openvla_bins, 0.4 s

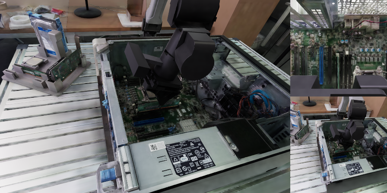R 48 10 458, -41 69 59, -28 -71 64, 17. Camera 398, 11 -69 -71

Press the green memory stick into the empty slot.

128 128 128 128 128 128 55
